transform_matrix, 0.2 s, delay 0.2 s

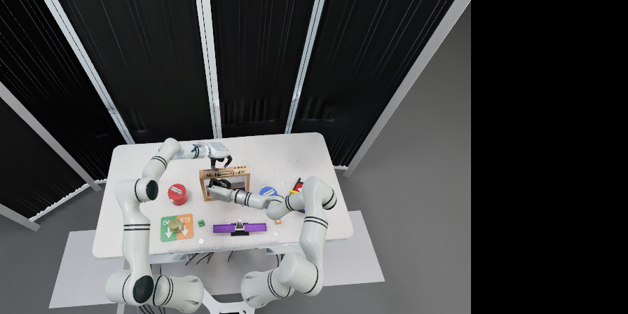R 461 0 180, 84 -9 -53, -5 97 -25, 0, tips -12 101 98, -31 107 129, -29 87 77, -41 86 60, -60 81 54. L 497 -7 218, -50 -15 -85, 51 -85 -15, 31, tips 17 93 113, 42 118 138, 36 84 80, 49 85 63, 64 81 53. Camera -121 -46 1233, 55 -2 -83, -6 -100 -1
right matrix: -0.534 -0.048 0.844 0.461 -0.234 0.968 -0.093 0.000 -0.812 -0.248 -0.528 0.180; gripper: 0.000; thumb: -0.012 0.101 0.098; index: -0.031 0.107 0.129; middle: -0.029 0.087 0.077; ring: -0.041 0.086 0.060; little: -0.060 0.081 0.054
left matrix: 0.703 0.507 -0.499 0.497 0.505 -0.850 -0.151 -0.007 -0.501 -0.146 -0.853 0.218; gripper: 0.031; thumb: 0.017 0.093 0.113; index: 0.042 0.118 0.138; middle: 0.036 0.084 0.080; ring: 0.049 0.085 0.063; little: 0.064 0.081 0.053

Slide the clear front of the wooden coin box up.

right matrix: -0.532 -0.039 0.846 0.453 -0.224 0.970 -0.096 -0.002 -0.817 -0.240 -0.525 0.147; index: -0.030 0.106 0.128
left matrix: 0.695 0.485 -0.531 0.488 0.505 -0.855 -0.119 -0.003 -0.512 -0.185 -0.839 0.201; gripper: 0.029; thumb: 0.017 0.093 0.114; index: 0.042 0.119 0.139
